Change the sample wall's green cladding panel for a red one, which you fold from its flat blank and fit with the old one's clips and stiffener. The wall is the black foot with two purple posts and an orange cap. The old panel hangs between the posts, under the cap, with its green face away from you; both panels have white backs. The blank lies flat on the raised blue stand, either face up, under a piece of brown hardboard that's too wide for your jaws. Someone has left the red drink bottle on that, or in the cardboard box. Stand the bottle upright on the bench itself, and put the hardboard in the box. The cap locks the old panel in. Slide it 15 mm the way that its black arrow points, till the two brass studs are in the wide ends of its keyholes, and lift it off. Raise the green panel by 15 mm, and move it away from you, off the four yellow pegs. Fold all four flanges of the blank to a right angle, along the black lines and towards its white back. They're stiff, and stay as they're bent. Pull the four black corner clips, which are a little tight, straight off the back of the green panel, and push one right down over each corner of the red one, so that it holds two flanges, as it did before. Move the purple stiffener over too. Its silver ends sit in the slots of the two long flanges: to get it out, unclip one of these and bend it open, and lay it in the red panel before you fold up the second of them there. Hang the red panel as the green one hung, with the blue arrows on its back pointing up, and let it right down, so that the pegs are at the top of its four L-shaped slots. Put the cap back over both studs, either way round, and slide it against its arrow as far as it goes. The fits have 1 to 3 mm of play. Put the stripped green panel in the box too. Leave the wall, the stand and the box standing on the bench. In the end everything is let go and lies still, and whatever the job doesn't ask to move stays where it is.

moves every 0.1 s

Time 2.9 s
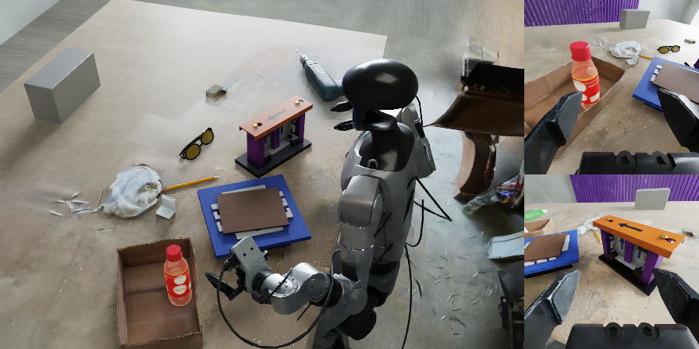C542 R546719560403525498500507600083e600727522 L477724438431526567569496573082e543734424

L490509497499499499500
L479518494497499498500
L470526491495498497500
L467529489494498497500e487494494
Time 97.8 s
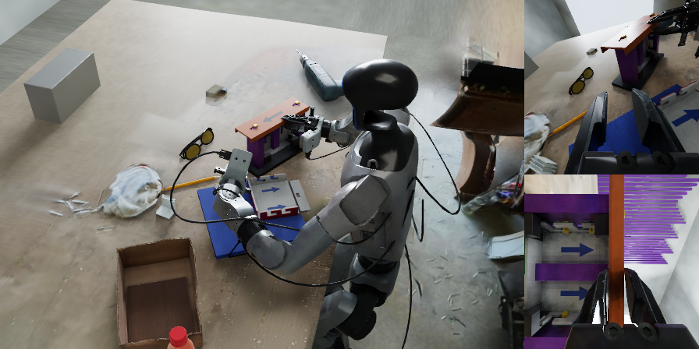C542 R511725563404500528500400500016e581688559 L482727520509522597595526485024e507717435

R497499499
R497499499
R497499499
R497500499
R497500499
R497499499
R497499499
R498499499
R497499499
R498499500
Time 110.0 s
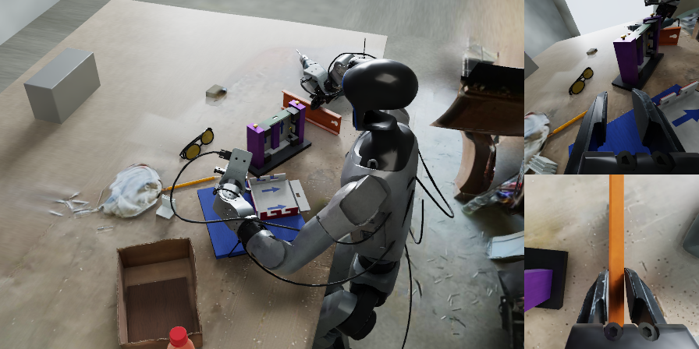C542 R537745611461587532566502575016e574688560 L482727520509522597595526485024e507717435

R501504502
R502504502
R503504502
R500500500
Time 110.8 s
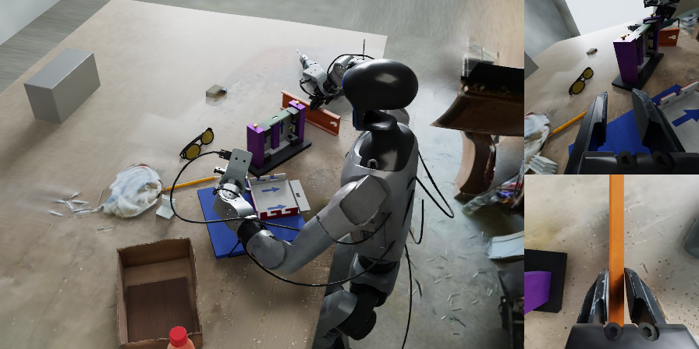C542 R537745611461586533566501575016e574689560 L482727520509522597595526485024e507717435

hold
R501500500499500500514
R501501500500500500511
R501501501500500500509
hold
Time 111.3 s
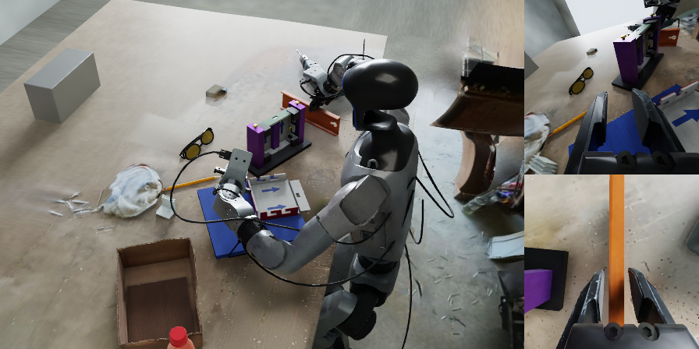C542 R537746610461587531566502575025e574689560 L482727520509522597595526485024e507717435

R500499502
hold
hold
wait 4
R500500501501500500512
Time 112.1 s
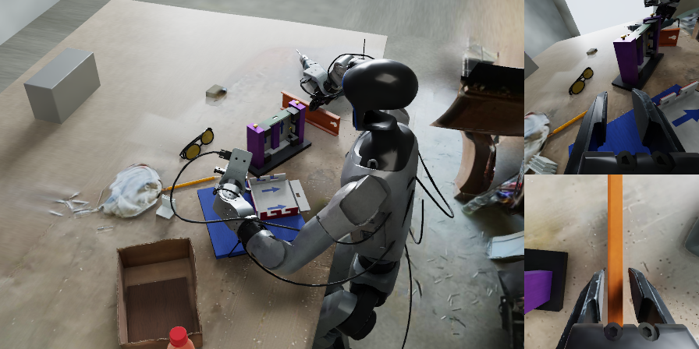C542 R537745611461586532566503575028e573689560 L482727520509522597595526485024e507717435

R500500501501500500512
R500501500500500500507
hold
hold
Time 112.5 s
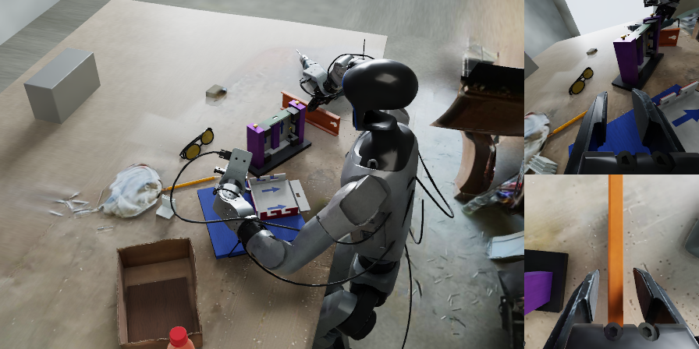C542 R537745611460586532566503575037e573688560 L482727520509522597595526485024e507717435

hold
R501488500
R501476500
R498470504502505506500
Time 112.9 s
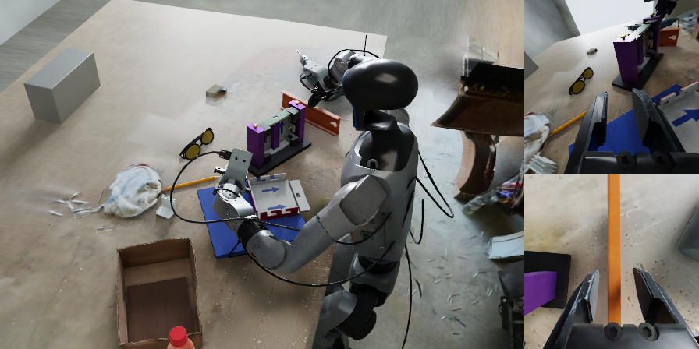C542 R537741612460586533567502575037e575686559 L482727520509522597595526485024e507717435

R495473507504511513500
R490480507505516521500
R484480509507518526500
R480481507507518528500
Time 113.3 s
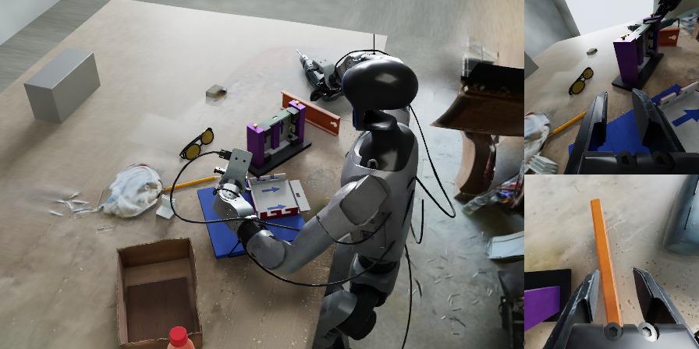C542 R539738614455577546579510561037e582685558 L482727520509522597595526485024e507717435

R476474508508517529500
R474466507509516529500
R478464506509516527500
R486470498508518527494
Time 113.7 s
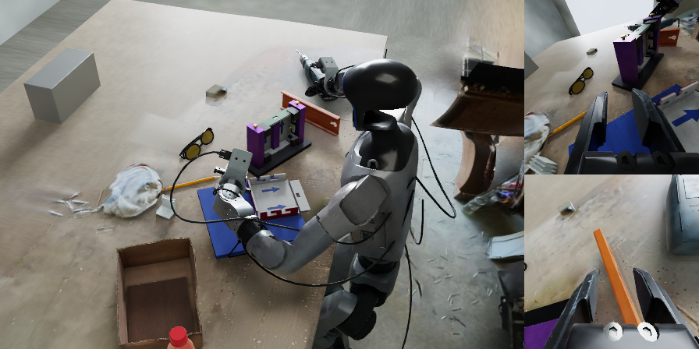C542 R536734615448559562585529544036e591694555 L482727520509522597595526485024e507717435

R490469492508521529494
R493465480508523531492e520545479
R496463470508524531495e514551474
R502464456507522525494
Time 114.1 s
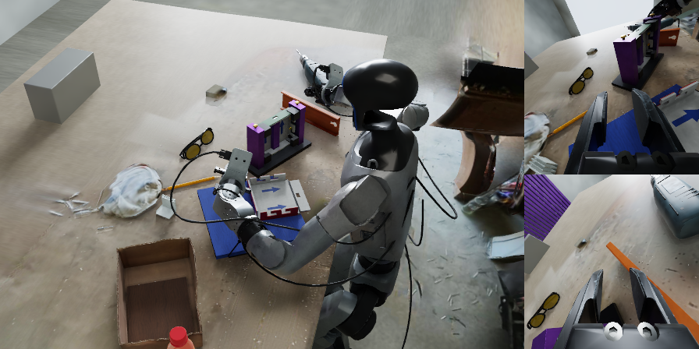C542 R534729608451542577582553524028e596707549 L482727520509522597595526485024e507717435

R506464446506520521500
R503470438504515519500
R502480435501512518500
R496485439501508520500
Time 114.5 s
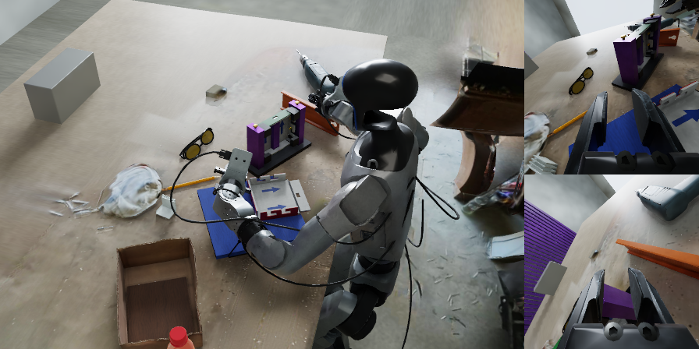C542 R536722587462529588570571507025e595721537 L482727520509522597595526485024e507717435

R492490440500507522500
R485496449500506527500e473537446
R478499455500505531500e469530441
R476501470502504531500
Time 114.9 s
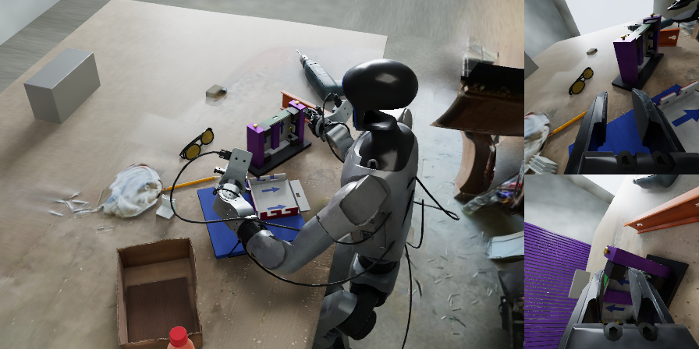C542 R530723570462520590543590498025e587733521 L482727520509522597595526485024e507717435

R476500479503503529500
R486500488502502518500e485504488 Le500500499
R486501492500501519500
R490500495500500513500e491501501 Le500500499
